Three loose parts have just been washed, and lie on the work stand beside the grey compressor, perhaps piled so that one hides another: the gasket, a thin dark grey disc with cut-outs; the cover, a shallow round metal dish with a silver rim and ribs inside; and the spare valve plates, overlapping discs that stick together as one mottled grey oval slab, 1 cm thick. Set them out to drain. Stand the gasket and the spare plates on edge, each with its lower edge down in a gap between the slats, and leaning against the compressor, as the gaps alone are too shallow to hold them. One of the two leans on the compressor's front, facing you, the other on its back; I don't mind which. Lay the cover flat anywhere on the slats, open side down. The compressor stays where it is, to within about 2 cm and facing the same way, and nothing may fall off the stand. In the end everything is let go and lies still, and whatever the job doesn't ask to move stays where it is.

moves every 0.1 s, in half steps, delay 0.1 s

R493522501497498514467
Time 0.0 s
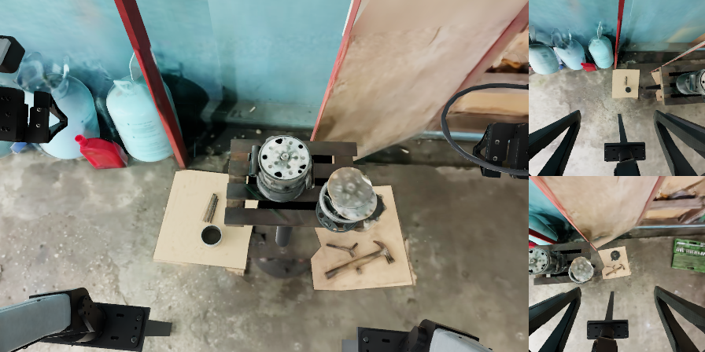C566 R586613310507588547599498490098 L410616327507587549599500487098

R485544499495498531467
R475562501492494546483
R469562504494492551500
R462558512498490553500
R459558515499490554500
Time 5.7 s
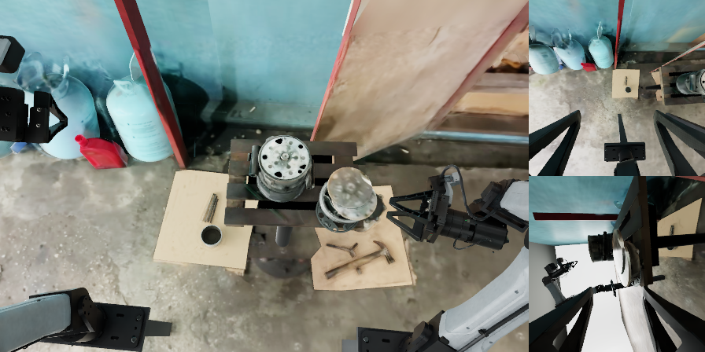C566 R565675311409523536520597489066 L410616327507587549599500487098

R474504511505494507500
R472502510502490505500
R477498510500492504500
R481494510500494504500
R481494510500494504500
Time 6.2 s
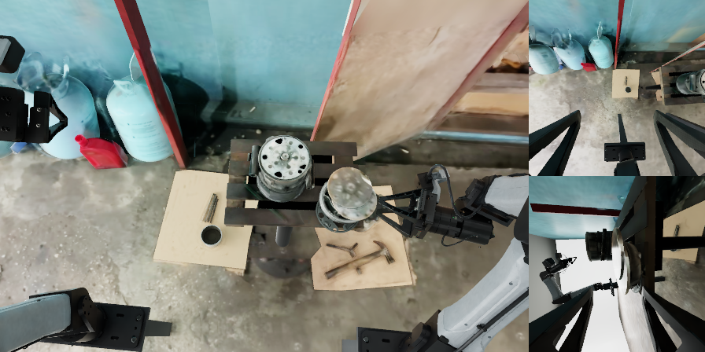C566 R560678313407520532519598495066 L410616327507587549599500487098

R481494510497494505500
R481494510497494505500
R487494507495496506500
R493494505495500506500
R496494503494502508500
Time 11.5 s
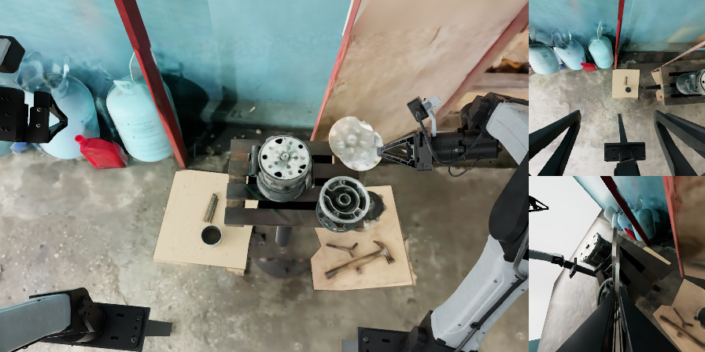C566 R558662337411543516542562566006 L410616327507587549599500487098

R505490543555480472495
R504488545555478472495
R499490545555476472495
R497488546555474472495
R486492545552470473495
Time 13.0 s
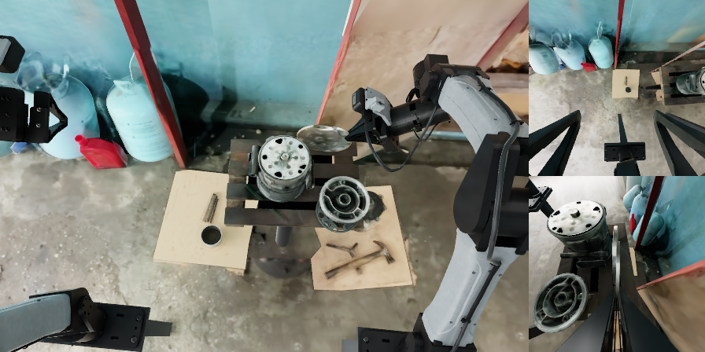C566 R542667346424565504510505599006 L410616327507587549599500487098

R482492522513496500495
R484492523512496502495
R483492525512496502495
R483492525512496502495
R488490523512498502495
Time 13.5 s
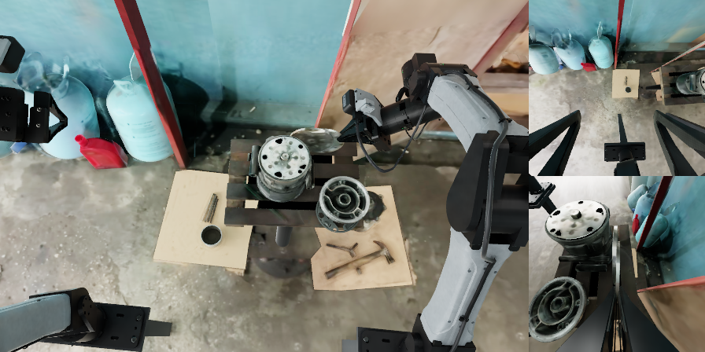C566 R539668346424565502505503600006 L410616327507587549599500487098

R493490521512500502495
R498488521510500503495
R500488522510502503495
R501488521510502503495
R500488518510502503495
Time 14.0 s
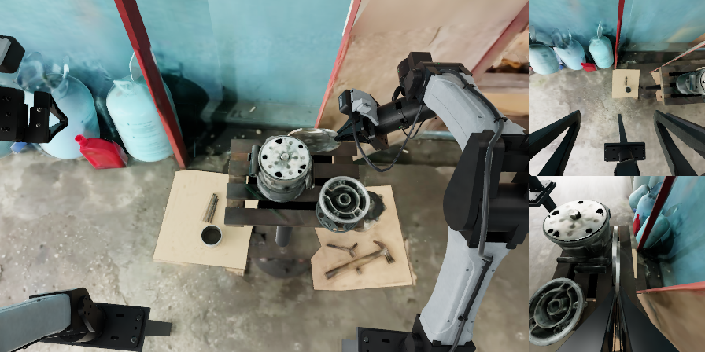C566 R538668346425566501504503600006 L410616327507587549599500487098

R500488518510502503495
R500488518510502503495
R500488518510502503495
R500488518510502503495
R500488518510502503495
R500488513507502504495
R499488511
R498488508
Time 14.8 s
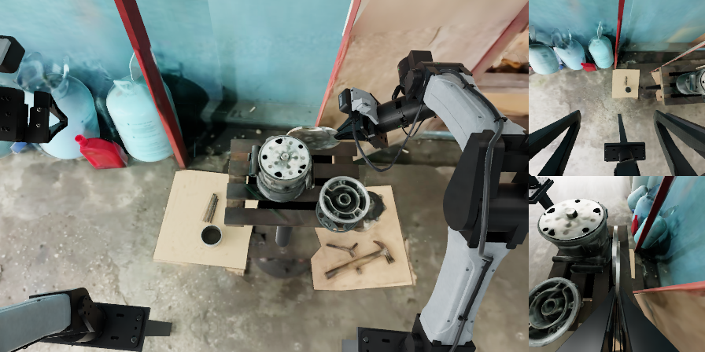C566 R538668348425566503503500600006 L410616327507587549599500487098

R499488506
R499490506
R499488506
R497488505
R497490505
R497488505
R499488506
R499488506
R497488505
R497488505
R497488505
R487498503
R477508497
R466516492
R458520485
R458512490503500504495
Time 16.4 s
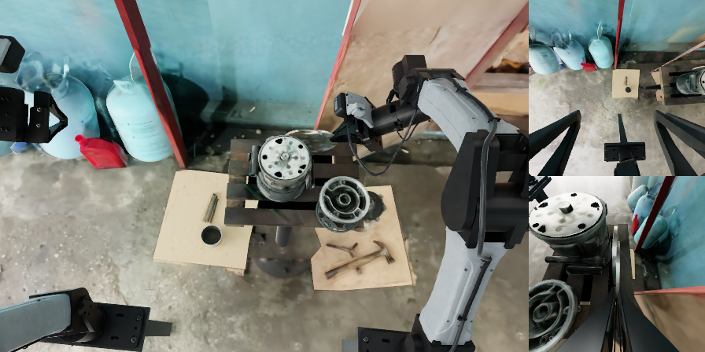C566 R536671348425566503503499600006 L410616327507587549599500487098

R464504495507500504495
R478494500508502502495
R483494502510504503495
R488492505510504503495
R489492503510502503495
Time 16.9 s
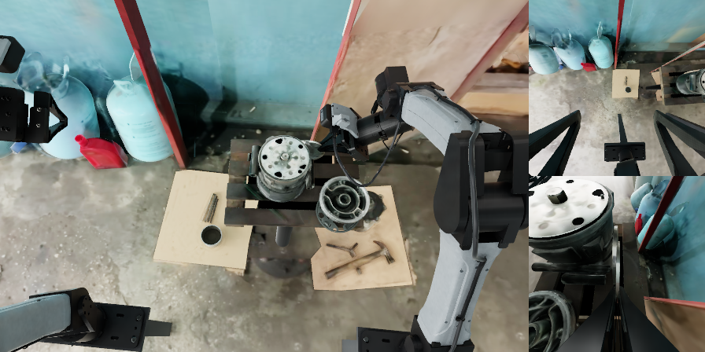C566 R530677345424565501502501600006 L410616327507587549599500487098

R489496503511502501495
R489502499511502501495
R490504497510502498495
R490508497513502497495
R490512497515502497495
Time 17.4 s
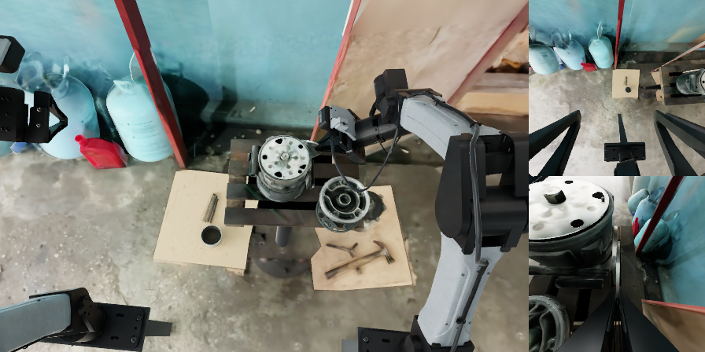C566 R528677345423564505503496600006 L410616327507587549599500487098

R496512495512502495495
R497512496505502494495
R498510495502502492495
R500510496502500492495
R500510496502500492495
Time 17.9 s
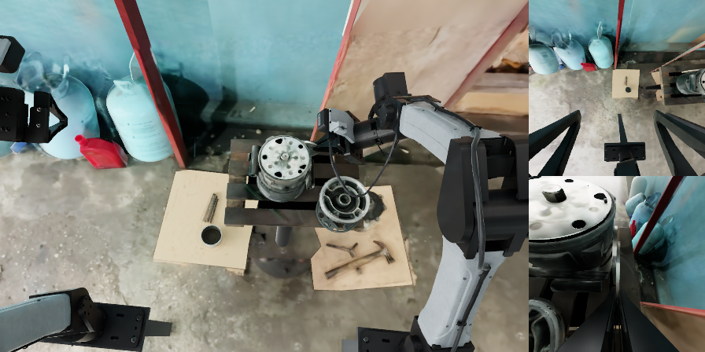C566 R527678345422562509503491599006 L410616327507587549599500487098

R500510496502500492495
R500510496502500492495
R500510496502500492495
R500510496502500492495
R500510496502502492495
R500510496502500492495
R500510496502500492495
R502510496502500492495
R500510496502500492495
R502510496502500492495
R502510496502500492495
R502510496502500492495
R502510496502500492495
R502510496502500492495
R502510496501500494495
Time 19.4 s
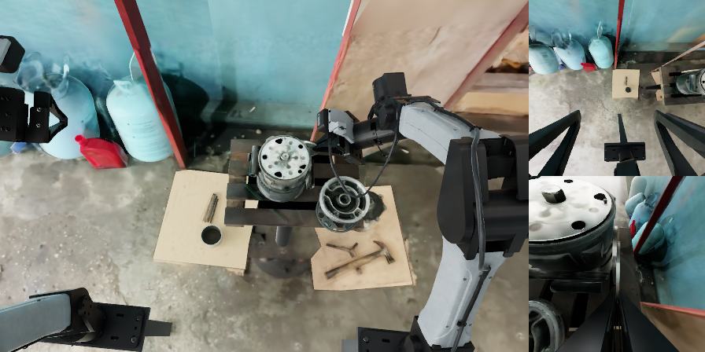C566 R527678345422562509504490599006 L410616327507587549599500487098

R502510496501500494495
R502510496
R502510496
R502510496
R504510497
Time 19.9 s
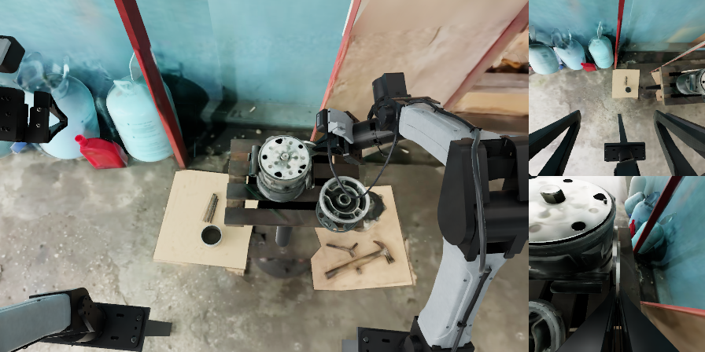C566 R527678345423563509504490599006 L410616327507587549599500487098

R502510496501498494514
R502510496500498496508
R504510497500500496506
R506504501
R510500503
R509496505
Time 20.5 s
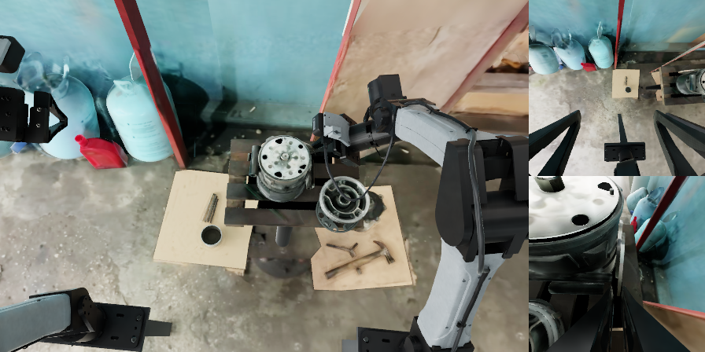C566 R526680344425565509502489599014 L410616327507587549599500487098

R507496504
R507494504
R507494504
R508496502
R508494502
R507494504
R507494504
R507494504
R507494504
R507494504
R507494504
R505494503
R504494502
R502494501
R502494501
R502494501
R502494501
R502494501
R502494501
R502494501
R500494500
R500494500
R500494500
R500494500
R500494500
R500494500
R512484499500502504500
R523474499501506503500
R538458497501510503500
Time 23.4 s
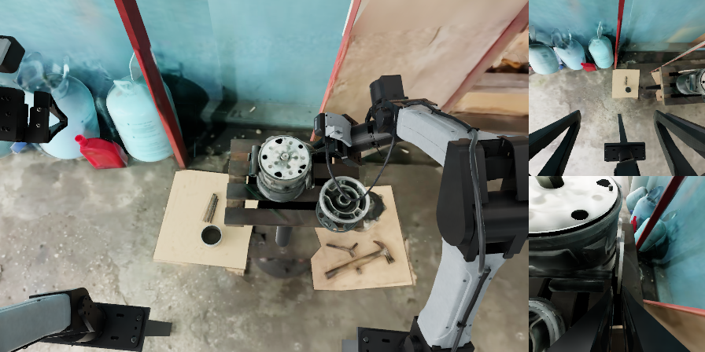C566 R527680344425565509504490599014 L410616327507587549599500487098

R544446493502512501500
R540458480491516504500
R531478466482520509500
R527502460469528511540
R528514463463532515540
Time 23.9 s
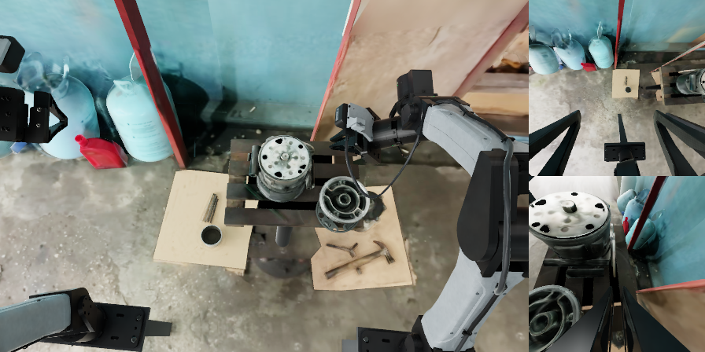C566 R536672343425564516514492599023 L410616327507587549599500487098

R532512474465536516540
R532508481467538517540
R531504484468538517536
R530502486468538517516
R529504488468538519500
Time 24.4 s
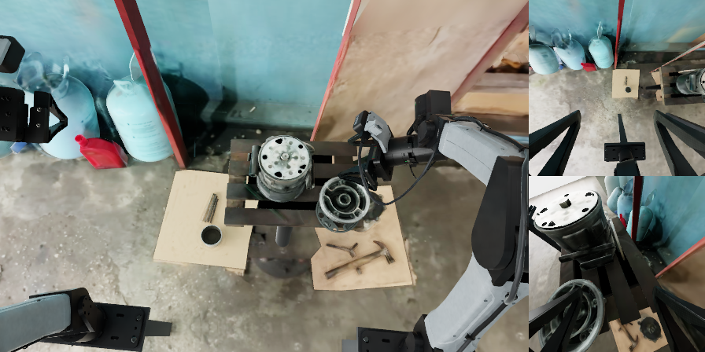C566 R543675337423561519536517592096 L410616327507587549599500487098

R530504486468538519500
R530506486468536519500
R530506486468536519500
R527506487467536521500
R526506484465534520500
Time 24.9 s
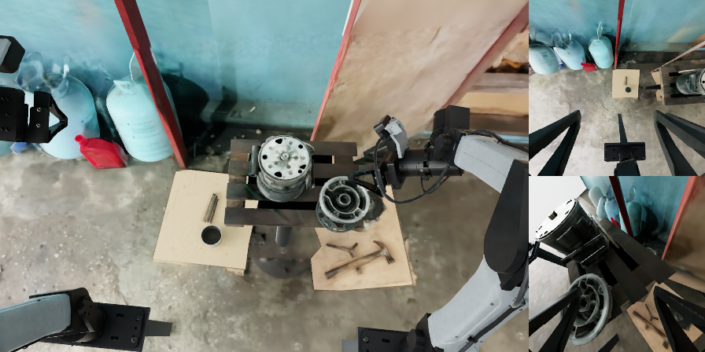C566 R550677334422558524553540574097 L410616327507587549599500487098

R523506485466534523500
R523506485466534523500
R521508481464534522500
R521508481464532522500
R518508482466532523500
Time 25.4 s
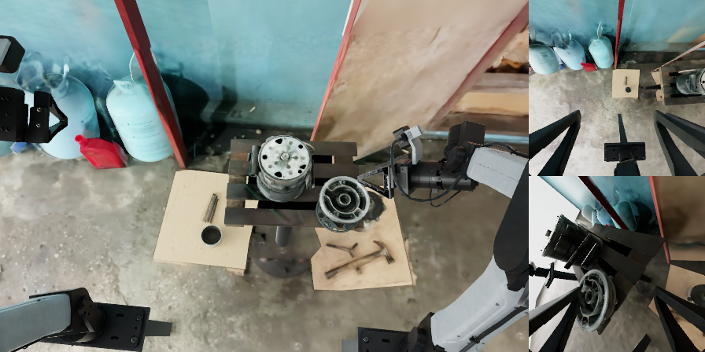C566 R556679331421554529561563549097 L410616327507587549599500487098

R516508481465532525500
R511512479465530525500
R509512478465530525500
R503514477462528525500
R499516475462526525500
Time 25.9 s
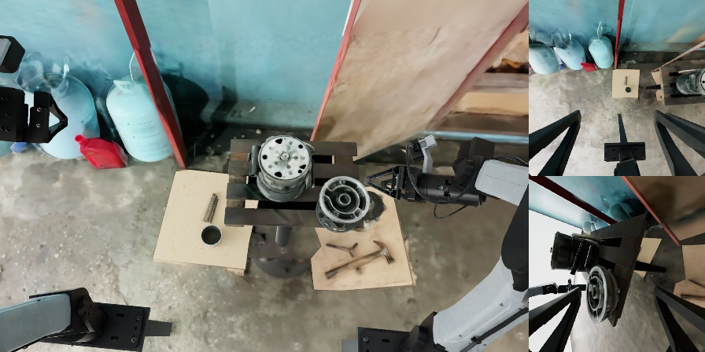C566 R560681327420550533558579520097 L410616327507587549599500487098

R486520470459522526500
R474526464457518527500
R460528464464508522500
R457526471474500516500
R456524477484496510500
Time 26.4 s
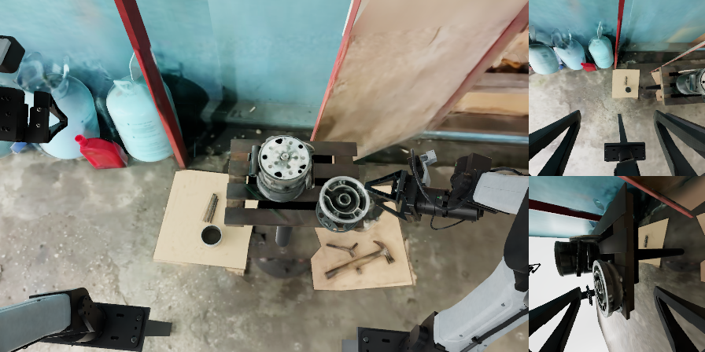C566 R558684322417547531547588494097 L410616327507587549599500487098

R459524479487494507500
R467524481490494506500
R473522486493494505500
R476522485493494505500
R475522483491494504500
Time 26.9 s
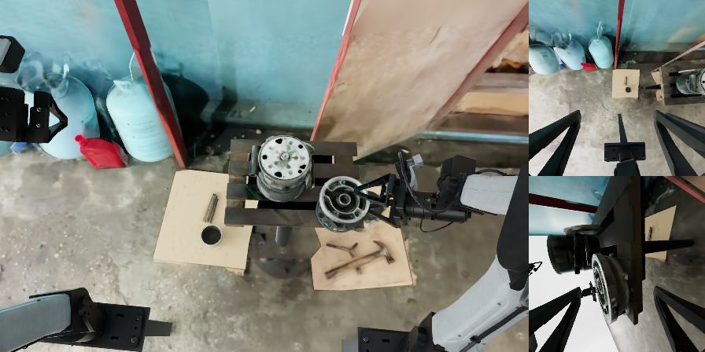C566 R552686319415545526545589491097 L410616327507587549599500487098

R475522483491494504500
R475522483491496504500
R481520485492496503500
R487518486494498503500
R491516491
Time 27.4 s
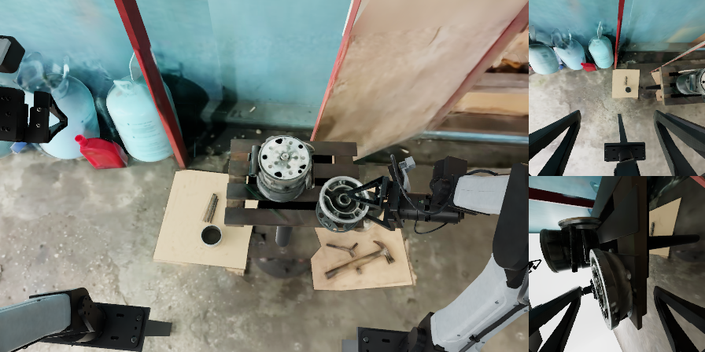C566 R549687318414545523544589490097 L410616327507587549599500487098

R493516492
R494516490
R492518489495498502500
R492518489495498502500
R492518489495498502500
R494518490495498502500
R492518489495498502500
R494514490
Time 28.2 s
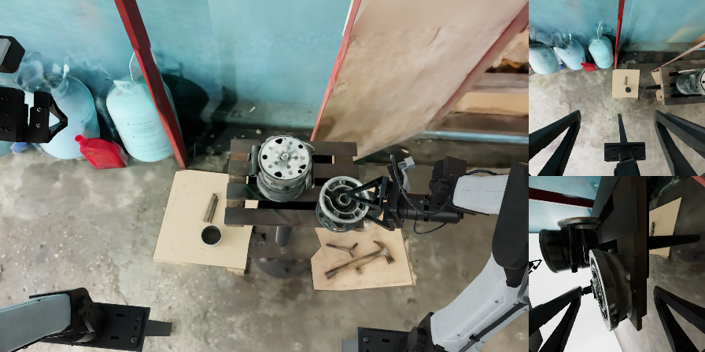C566 R549687318414545523543589489097 L410616327507587549599500487098

R495510493
R494510495
R494510495
R494510495
R495510493
R495510493
R495508493
R496506495
R496506495
R496506495
R496506495
R496506495
R496506495
R497506496
R497514496
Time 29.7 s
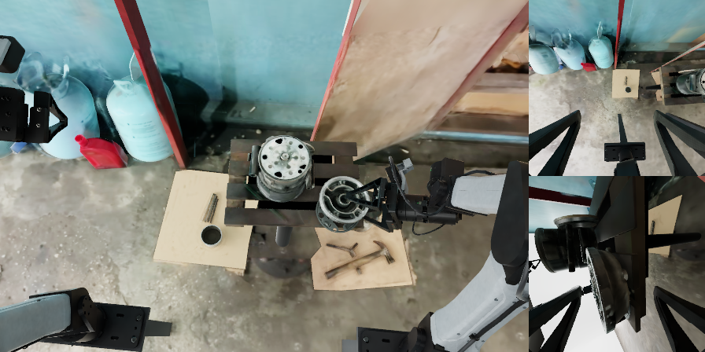C566 R549688318413545522543589489097 L410616327507587549599500487098

R497522496
R497528496
R496528498
R497528501
R498526504
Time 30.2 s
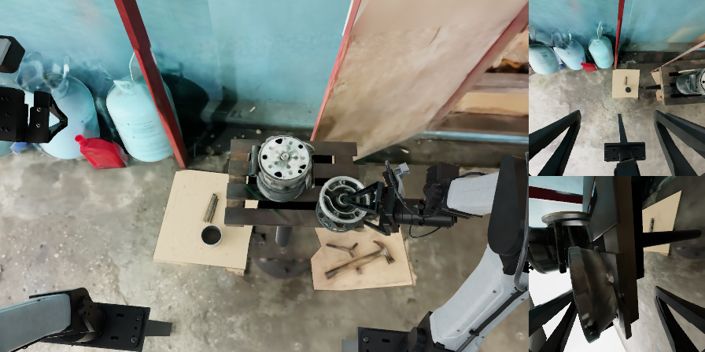C566 R548692317413545521543589488097 L410616327507587549599500487098

R506518501
R514510498
R521502498
R526500498
R527498500
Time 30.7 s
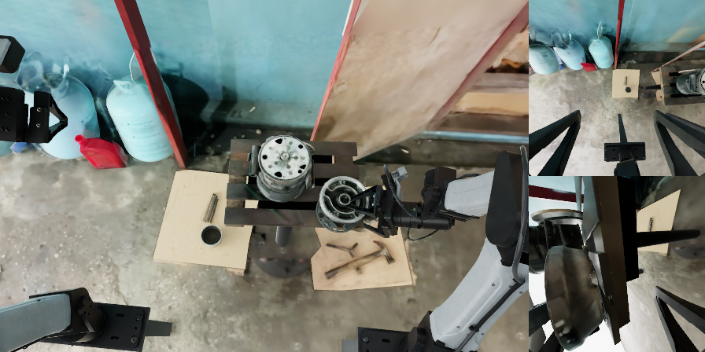C566 R549695316413544521543590488097 L410616327507587549599500487098

R525498499
R518500496
R519500494
R519500494
R520500497
